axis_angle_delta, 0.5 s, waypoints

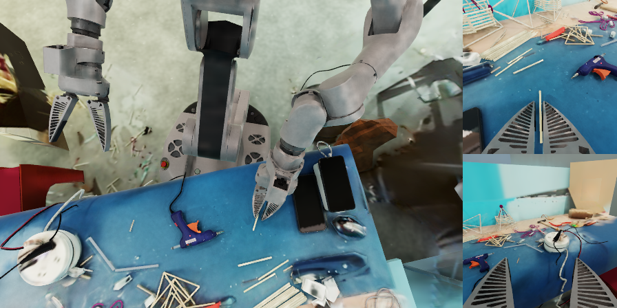R 211 -261 180, 92 -1 -38, -2 -100 -2, 119. L 304 204 28, 65 -11 -75, -17 -99 0, 12. Base. Camera 300 120 765, -20 -3 -98, -17 99 0

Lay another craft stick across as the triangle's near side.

right position: 0.0 0.0 0.0; gripper: 11.9
left position: 4.8 1.8 2.0; rotation: -0.05 0.05 -1.00 17.0
base: 0.0 0.0 0.0
